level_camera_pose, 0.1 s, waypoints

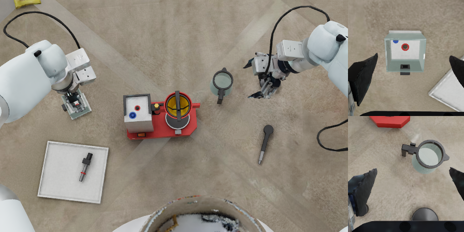R 208 1279 434, -54 84 -4, -10 -2 99, 86. L -284 1328 404, 4 100 2, 44 0 -90, 86. Camera 1435, 0 97 25, 100 0 0
R552820359446584496490498599086 L429832351504600502544500410086

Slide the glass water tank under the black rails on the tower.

R555822360452587496489498599086 L426837351502600501545500411086
